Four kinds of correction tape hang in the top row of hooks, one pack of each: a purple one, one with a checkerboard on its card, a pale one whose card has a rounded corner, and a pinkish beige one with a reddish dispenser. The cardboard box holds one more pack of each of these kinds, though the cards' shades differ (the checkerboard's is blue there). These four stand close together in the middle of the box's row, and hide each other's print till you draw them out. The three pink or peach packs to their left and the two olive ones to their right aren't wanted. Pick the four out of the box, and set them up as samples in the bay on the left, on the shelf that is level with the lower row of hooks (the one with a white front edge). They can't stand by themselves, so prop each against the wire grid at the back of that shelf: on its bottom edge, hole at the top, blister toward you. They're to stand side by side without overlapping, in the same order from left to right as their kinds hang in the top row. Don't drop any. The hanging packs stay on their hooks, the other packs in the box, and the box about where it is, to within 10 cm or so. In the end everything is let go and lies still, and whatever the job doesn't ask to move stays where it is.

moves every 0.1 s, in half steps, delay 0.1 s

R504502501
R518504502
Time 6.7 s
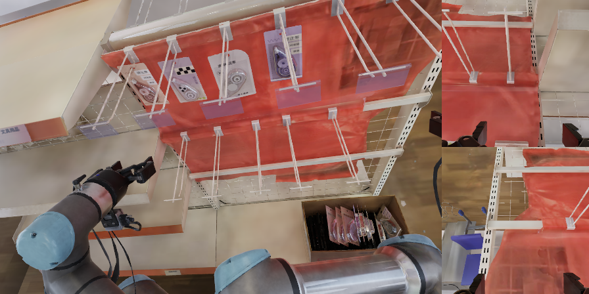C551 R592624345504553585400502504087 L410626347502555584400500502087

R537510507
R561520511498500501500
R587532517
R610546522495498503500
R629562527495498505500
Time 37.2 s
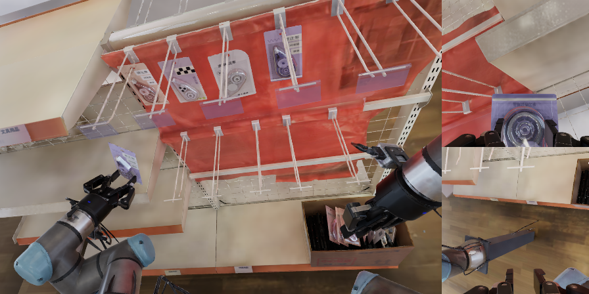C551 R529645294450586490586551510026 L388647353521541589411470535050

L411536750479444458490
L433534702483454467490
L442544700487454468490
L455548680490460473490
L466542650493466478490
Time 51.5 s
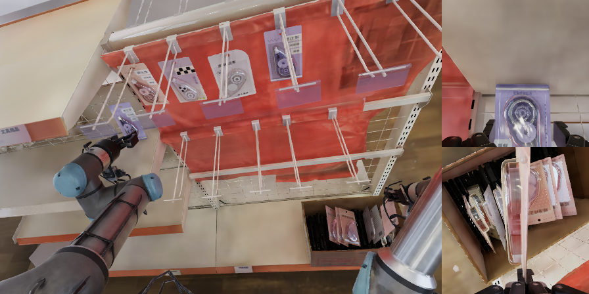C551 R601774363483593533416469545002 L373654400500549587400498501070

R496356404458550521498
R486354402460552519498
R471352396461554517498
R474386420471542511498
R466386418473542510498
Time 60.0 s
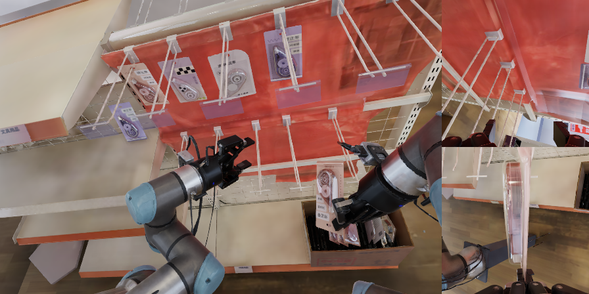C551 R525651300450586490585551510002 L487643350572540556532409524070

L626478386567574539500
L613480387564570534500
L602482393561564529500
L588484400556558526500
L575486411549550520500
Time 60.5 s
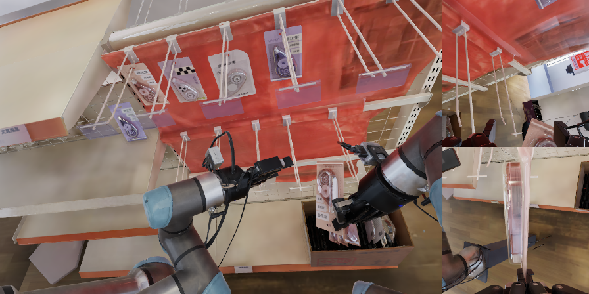C551 R525651300450586490585551510002 L507639332583540538551418473070

L560488422541544516500
L546490437534534512500
L534492455525526508500
L522494470516516504500
L512496484510508502500
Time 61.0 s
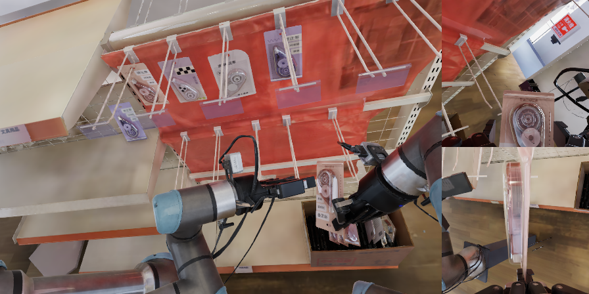C551 R525651300450586490585551510002 L514638322587540529549429449070

L506496491504504501500
L503496497
hold
hold
hold
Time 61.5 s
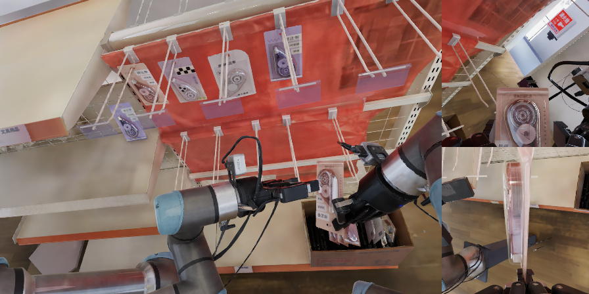C551 R525651300450586490585551510002 L515638321587540528549430447070

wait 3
L507504504
L514506510
L521510513
L521512513
L521512513
L521512513498500500500
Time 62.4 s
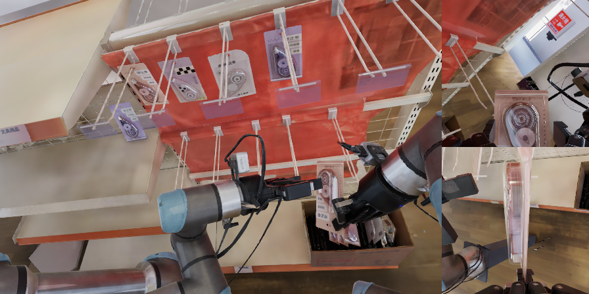C551 R525651300450586490585551510002 L517638322588539528548430447070

L522512511
L520512511
L518512510
L517512508
L515512508
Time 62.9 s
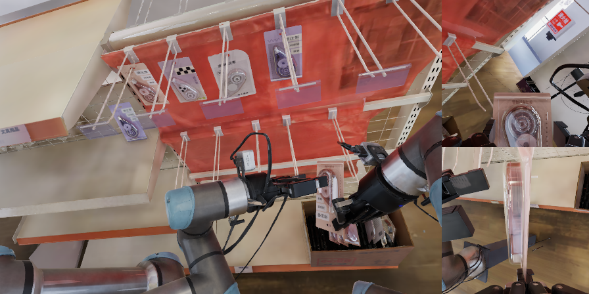C551 R525651300450586490585551510002 L520639324588539528548430447070

L513512505
L513512505
L513510505
L512510503
L510508502
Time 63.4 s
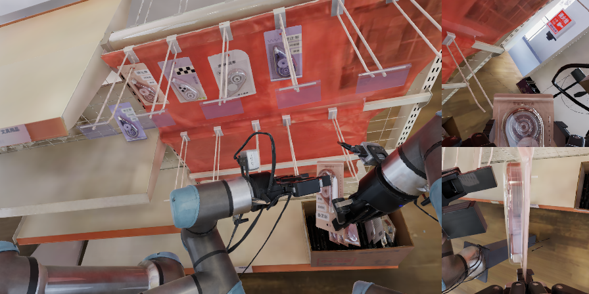C551 R525651300450586490585551510002 L522640324588539528548430447070

L510508502
L508508502
L508508502
L508508502
L508508502
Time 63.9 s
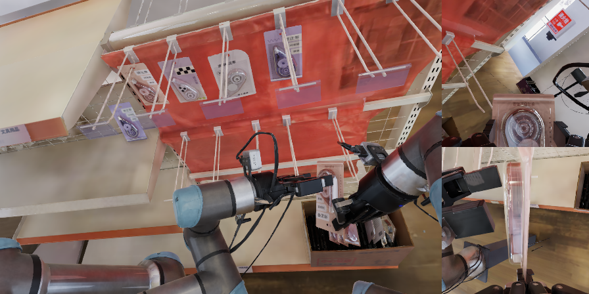C551 R525651300450586490585551510002 L523641325588539528548430447070

L510508502
L510508502
L510510502
L510510502
L508510502
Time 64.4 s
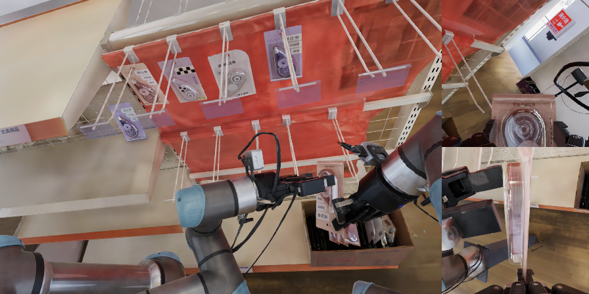C551 R525651300450586490585551510002 L524641325588539528548430447070

L506508501498498500460
L504506501498498500460
L504504501498498500460
L502504500
L502506500500500502469
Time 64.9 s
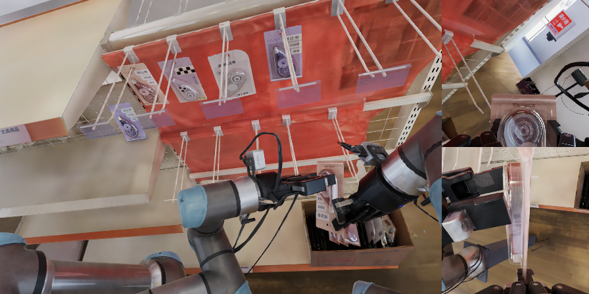C551 R525651300450586490585551510002 L525642325588539528548429448054

L502504499500500502476
L500504498500500502476
L500504498500500502476
hold
hold
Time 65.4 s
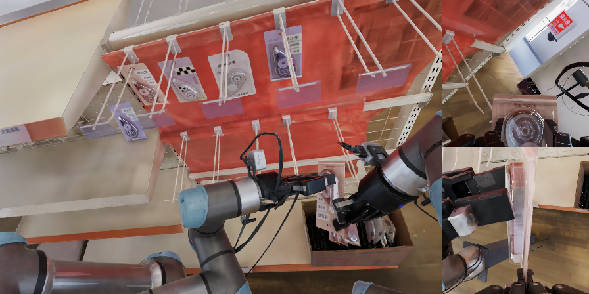C551 R525651300450586490585551510002 L525642325588539529548429448050

hold
R498498501500500500524
R500498500500500500524
R500496498500500500524
R503494497500500500524
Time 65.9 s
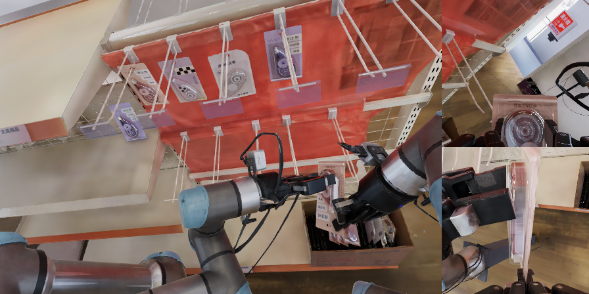C551 R525651300450586490585551510005 L525642325587539529549429449050

R518470476500500500519
R536448453
R534452455
R525462463
R514476477
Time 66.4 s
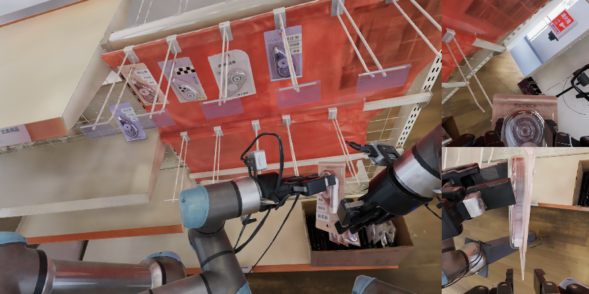C551 R528646296450586490585551510026 L525643325587540529549429449050

R507488487
R503494495
hold
hold
hold
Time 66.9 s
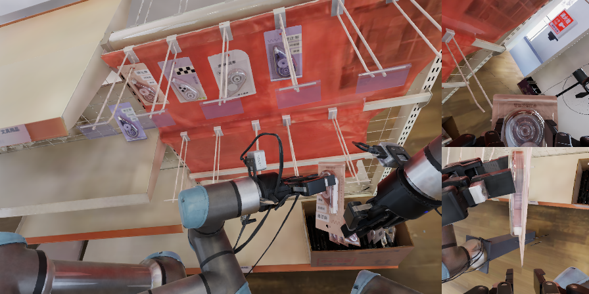C551 R530644294450586490585551510026 L525642325587539529549430448050

hold
hold
L497500505498498500490
L485502521494494499490
L465504541486484497490
L439508568475474494490
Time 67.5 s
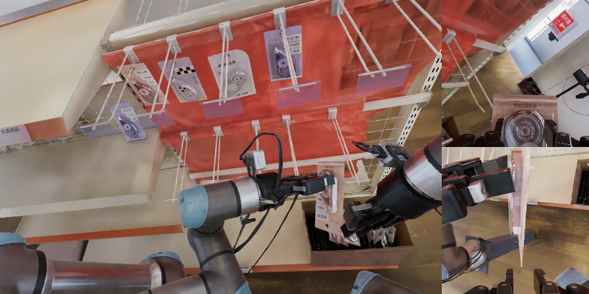C551 R529644294450586490585551510026 L524642326587539529549429449050

L410510592465462492490
L380514615456450487490
L349516630446440483490
L318516641440430477490
L287516642433422472490
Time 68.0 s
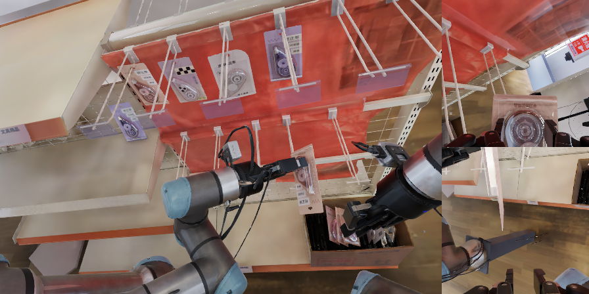C551 R529644294450586490585551510026 L510644340582542539553419474050

L328512609446438477490
L309512602443432470490
L286512593440426465490
L252512589437414456490
L297510566449430463490
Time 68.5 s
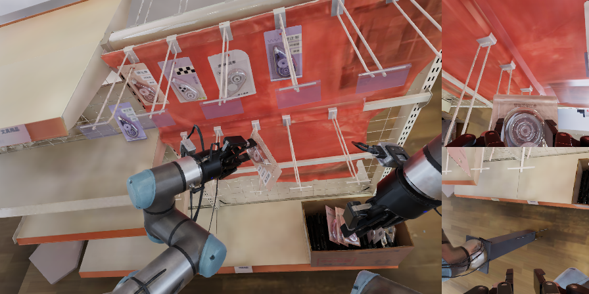C551 R529644294450586490585551510026 L477647359569546555539411524050

L277508554449424457490
L262508540448420451490
L235506525444410441490
L287504515456428452490
L278504498457424447490
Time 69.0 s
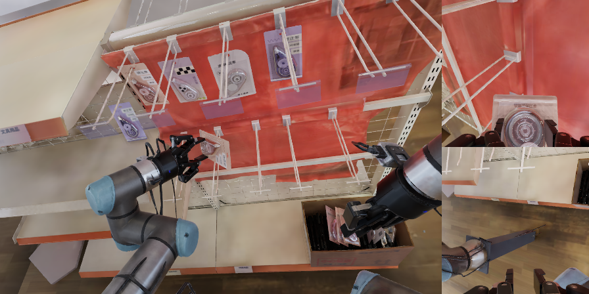C551 R529644294450586490585551510026 L445648366556548567505417555050

L276502481460422443490
L264500464460416437490
L259498448461412431490
L271498435465414432490
L291496427471420433490
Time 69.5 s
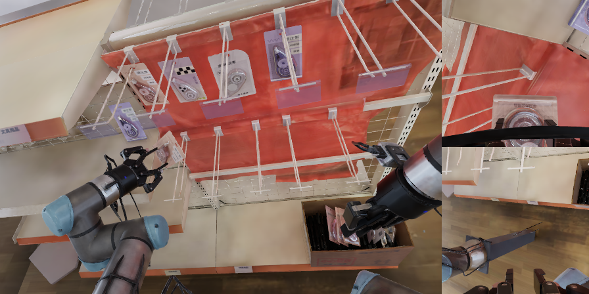C551 R529644294450586490585551510026 L411649363540549577456436563050

L318496426478428439490
L348494431483438449490
L381494441487450458490
L414496455491464469490
L447496471494476480490
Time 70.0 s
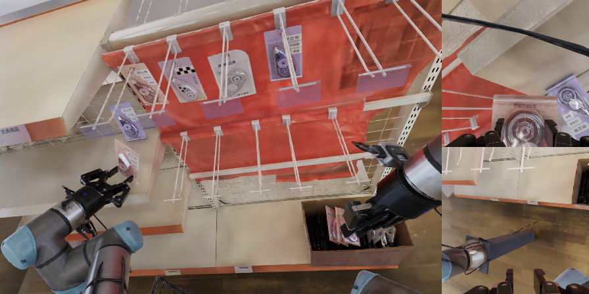C551 R529644294450586490585551510026 L385648353526549583420462547050

L469496482498486489490
L486496490499494494490
L493498496
L497498497
hold
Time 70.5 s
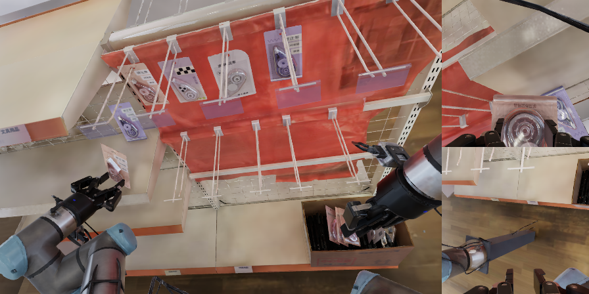C551 R529644294450586490585551510026 L379648350522549584415468541050

hold
hold
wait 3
L494498509500498500490
L473488526499494498490
L441476556498488493490
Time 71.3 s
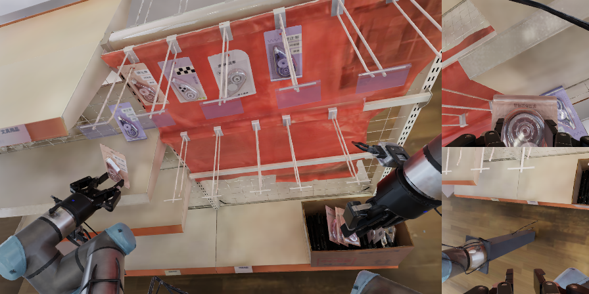C551 R529644294450586490585551510026 L379648350522549584414469541050

L400464589496482489490
L356458622496476483490
L312462648495470478490
L275472666494466474490
L316484631496472481490
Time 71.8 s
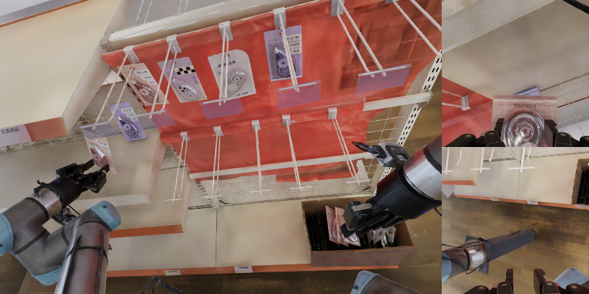C551 R529644294450586490585551510026 L363643364518549585409475533050

L293500633495470478490
L275520633495468476490
L317522604496474481490
L296538605497472479490
L285556599497472479490
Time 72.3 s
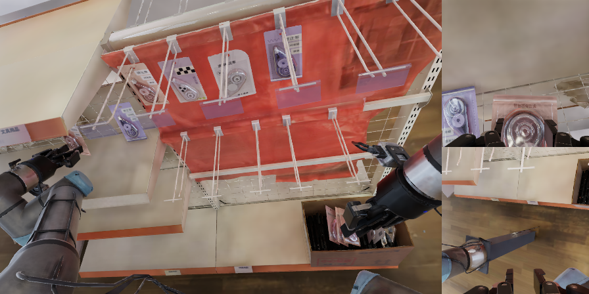C551 R529644294450586490585551510026 L332643385510549586403487519050

L274570594499470479490
L321560570498476483490
L334564559499478485490
L357560546499482487490
L387552535500484490490
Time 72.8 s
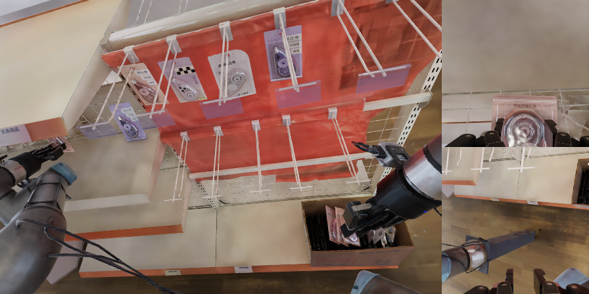C551 R529644294450586490585551510026 L303651398503550587400496506050

L421538522500490492490
L452524513499494494490
L474512506
L489506504
L496502501
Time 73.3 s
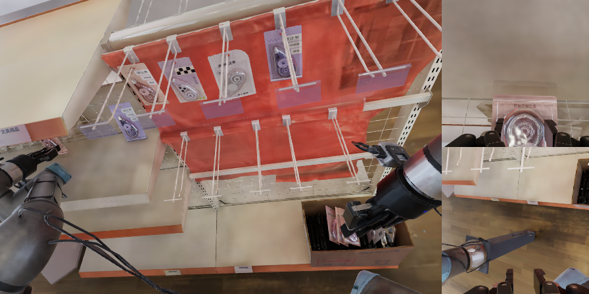C551 R529644294450586490585551510026 L291657401501550587400500501050

hold
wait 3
R503504505502498500500
R514514520504496499500
R531532542508490500500
R554554568513484499500
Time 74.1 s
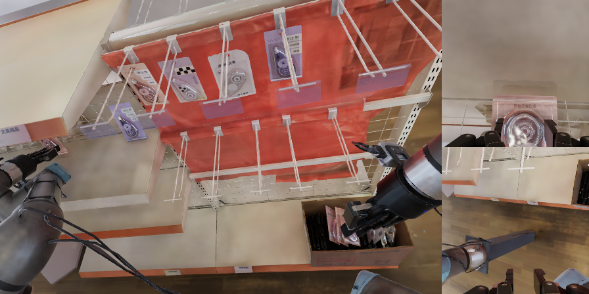C551 R530645295450586490585551511026 L291657401501550587400501500050

R576580594517478498500
R596606614521470499500
R612632624523464497500
R625658629525460498500
R633680624528456496500
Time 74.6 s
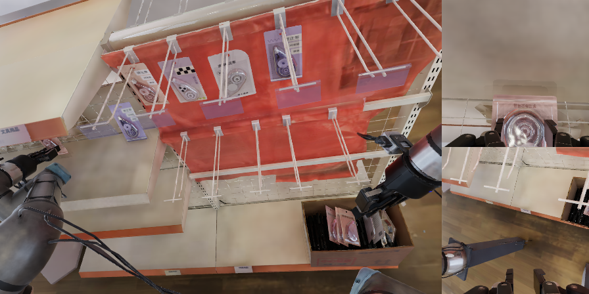C551 R541657309452587492583549526026 L291657401501550587400501500050

R604646591523466497500
R606658581523462497500
R605670568526460496500
R611692562528454496500
R610708549528452494500
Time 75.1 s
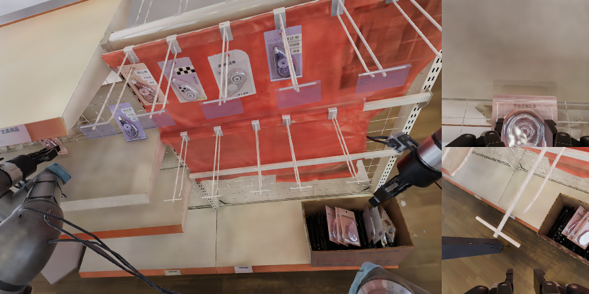C551 R560684325455589494575542551026 L291657401501550587400501500050

R603712533528450494500
R591706516528450494500
R576694500526452496500
R562674488524456495500
R548652481519460496500
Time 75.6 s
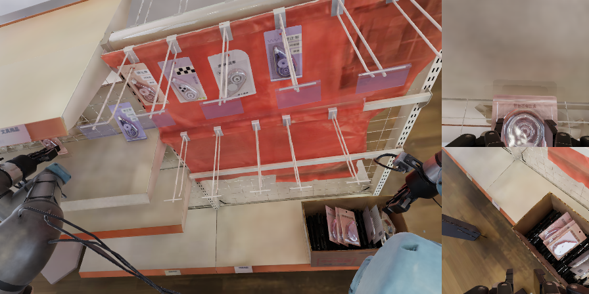C551 R574712329458591495562532572026 L291657401501550587400501500050

R536628478517466496500
R524600477513472497500
R517572481509480498500
R509544488507486498500
R506526493504492499500
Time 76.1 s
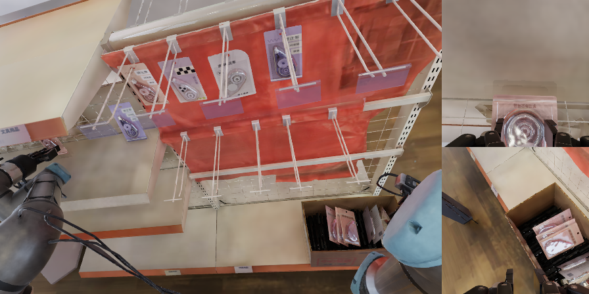C551 R579731326461592496548524584026 L291657401501550587400501500050

R503512497
R502506499
hold
hold
hold
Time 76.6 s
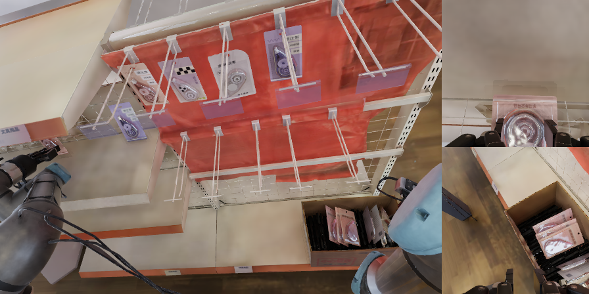C551 R579733325461592496547523585026 L291657401501550587400501500050

hold
R501502502
R508506510504494499500
R517516523509488498500
R528526540515478495500
R540536557522470493500
R548550573529460491500
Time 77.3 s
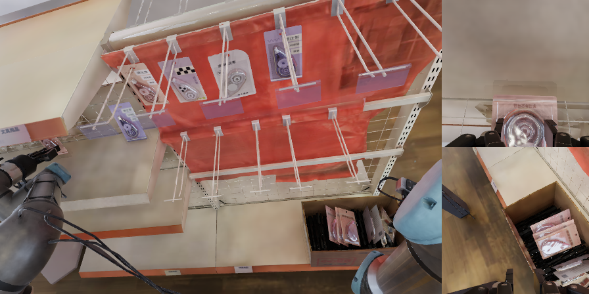C551 R581735328462592497543520588026 L291657401501550587400501500050

R558562586535452490500
R563576597540444487500
R567590607545436484500
R569602613548430481500
R567614617551424477500
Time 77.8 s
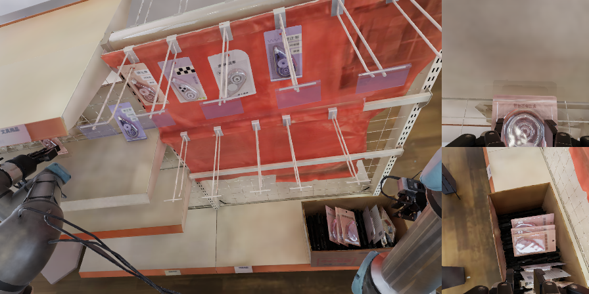C551 R590745340467594506520501598026 L291657401501550587400501500050

R563626616554420474500
R555634614554416472500
R546642608555412468500
R536648599554410466500
R526652589553410461500
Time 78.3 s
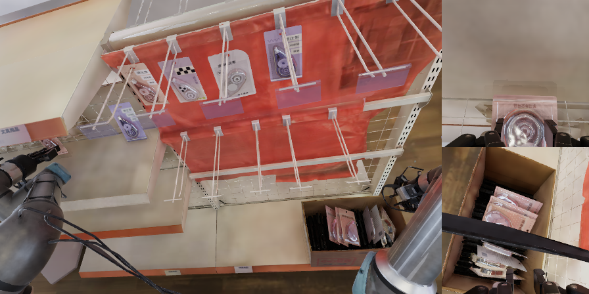C551 R599764357474595520477474594026 L291657401501550587400501500050

R515652576551410459500
R502650562550412456500
R490644549548414456500
R479636536546416455500
R470628522542420454500
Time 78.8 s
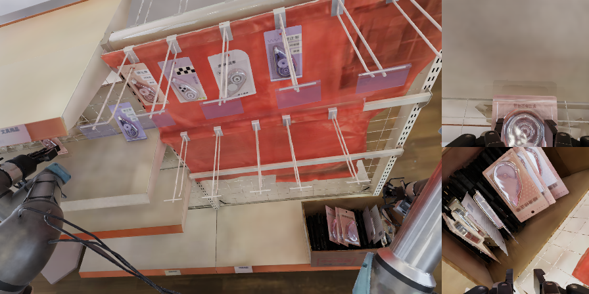C551 R602786368482592534432463563026 L291657401501550587400501500050

R464616512539426456500
R458606502535432457500
R456592494532440460500
R457578490527446465500
R460564486523456471500
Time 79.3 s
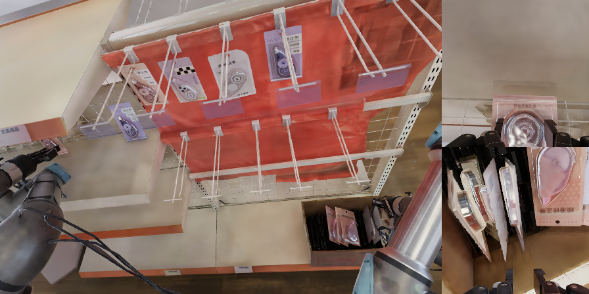C551 R597803370487588547407472526026 L291657401501550587400501500050

R466548488518464476500
R473534492512474482500
R483522494509484488500
R490512498504490493500
R494506501503494497500
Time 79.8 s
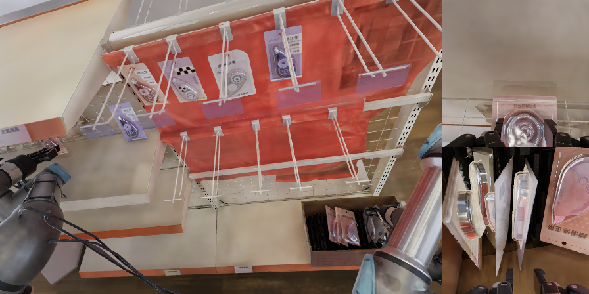C551 R592810368489585552402483507026 L291657401501550587400501500050

R498504501
hold
hold
hold
hold
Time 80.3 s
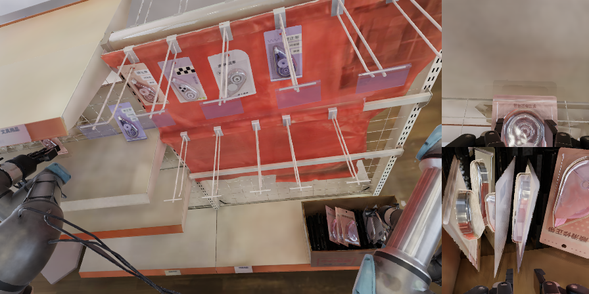C551 R592811368489584553401484505026 L291657401501550587400501500050

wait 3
R498506501499504496500 L499504506
R497512505498508489500 L499508512
R496518509497510485500 L500512518
R493522511496510481500 L498516524
R493524513497510479500 L500520527
R493526513495512478500 L500520527
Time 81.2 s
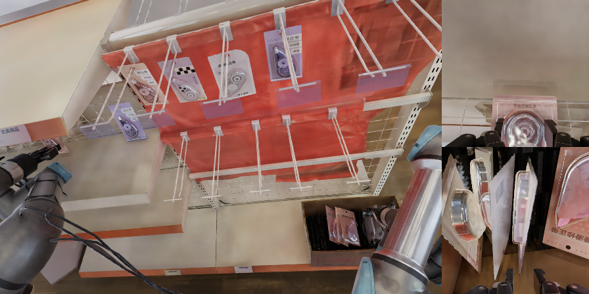C551 R591813369495585552401489508026 L291657403501550587400501500050

R493526513497512479500 L500520525
R493528513496512481500 L499520522
R493528511497508485500 L500520518
R495528511498506489500 L498522516
R495528511499502494500 L500518510
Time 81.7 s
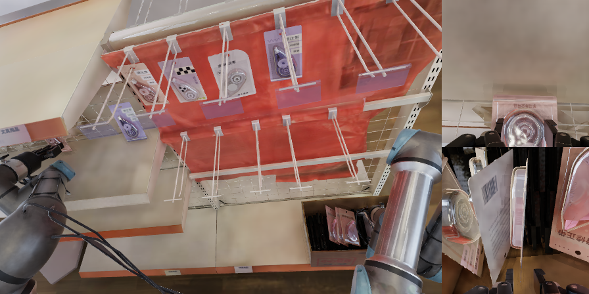C551 R590817371506586550401499514026 L291659406501550587400501500050

R497528512 L498514508
R497528512 L499510504500498500520
R497530512 L500508502500498500520
R497530512 L498506501500498500520
R497530512 L500506500500500500520
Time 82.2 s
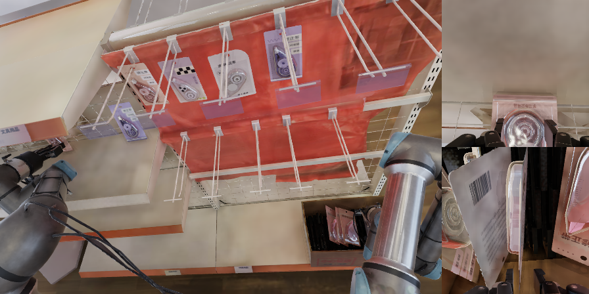C551 R590821373508586550401501514026 L291660407500550587400501500052

R498522510498500500474 L499500494500500500515
R497516505498500500474 L499496487
R495510503498500500474 L500488482
R494506501 L499482477
R494502501500500500480 L498474475
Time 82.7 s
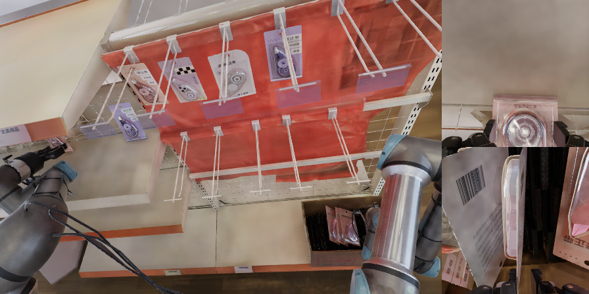C551 R589824374508586550401501514005 L291661406500550587400501500070

R496502499500500500495 L498470475
L499472479
R499494498 L499472477
R499488498 L499472477
R497482497 L500470475
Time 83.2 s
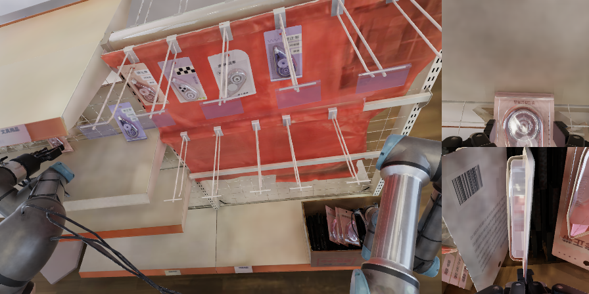C551 R589824374508586550401501514002 L291659403500550587400501500070

R499476498 L498468473
R498478500 L499474479
R498480500502500500498 L500478484
R500484500 L498484489
R500486500 L499486494
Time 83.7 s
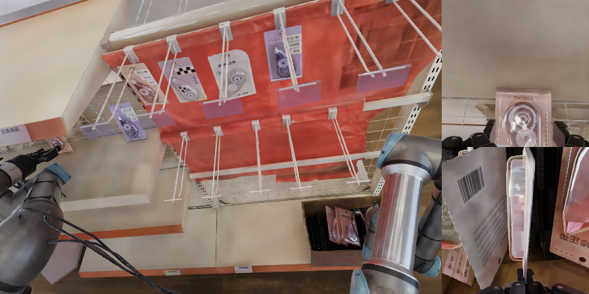C551 R589822374508586550401501514002 L291656401500550587400501500070

R500486500 L499488496
R500488500 L499488496
R500488500 L499490496
R500488500 L499492498
R502488500500500502498 L500494498
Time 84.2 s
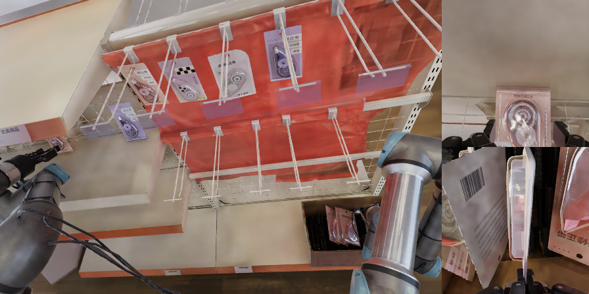C551 R589820374508586550401501514002 L291655400500550587400501500070

R502488500
R502490500
R500490500
R500492500
R500494500
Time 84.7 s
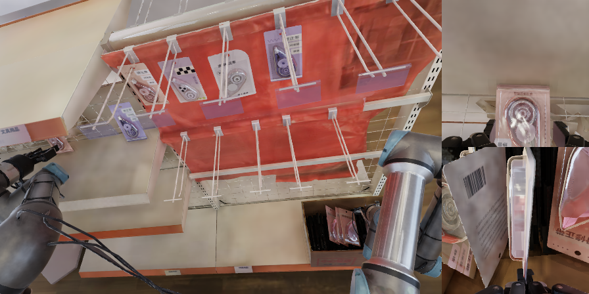C551 R589819373507586550401500515002 L291654400500550587400500500070

R500494500
R500496500
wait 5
R504470499501500502498
R507438498502500507498
R512398493502502509498
